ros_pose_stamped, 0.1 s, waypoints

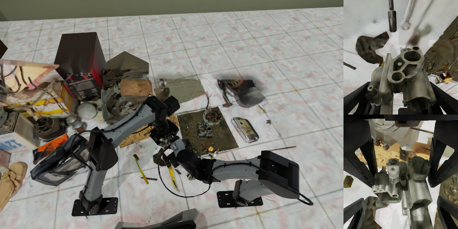R 221 -29 116, 76 51 -41, 57 -82 6, 97. L 251 -11 132, -14 -17 -98, 57 -82 6, 74. Camera -151 -30 929, 57 -1 -82, -5 -100 -2
right_pose: {position: {x: 0.2213, y: -0.0287, z: 0.1165}, orientation: {x: -0.795, y: -0.268, z: -0.526, w: 0.141}}
right_gripper: {position: 0.0973}
left_pose: {position: {x: 0.2513, y: -0.0114, z: 0.1317}, orientation: {x: 0.949, y: 0.297, z: -0.093, w: 0.059}}
left_gripper: {position: 0.0736}

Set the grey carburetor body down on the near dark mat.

right_pose: {position: {x: 0.2309, y: -0.0227, z: 0.1122}, orientation: {x: -0.790, y: -0.272, z: -0.531, w: 0.141}}
right_gripper: {position: 0.0980}
left_pose: {position: {x: 0.2507, y: -0.0111, z: 0.1313}, orientation: {x: 0.949, y: 0.296, z: -0.096, w: 0.058}}
left_gripper: {position: 0.0326}
